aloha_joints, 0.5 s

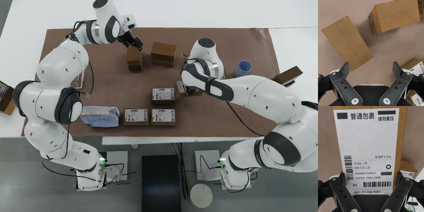R joints 9 -15 22 -136 18 122 99, 358 -121 143, -10 16 -98, -97 -24 6, 79. L joints -18 6 -6 -106 -17 123 16, 585 155 206, 6 -29 -96, -48 -85 22, 88. Camera -140 10 1135, 37 1 -93, -1 -100 -1
[-0.318, 0.100, -0.103, -1.844, -0.290, 2.138, 0.275, 0.99, 0.162, -0.261, 0.382, -2.382, 0.320, 2.135, 1.734, 0.89]

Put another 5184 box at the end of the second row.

[-0.314, 0.271, -0.050, -1.671, -0.268, 2.062, -0.116, 0.99, 0.090, -0.216, 0.512, -2.420, 0.115, 2.230, 2.154, 0.43]
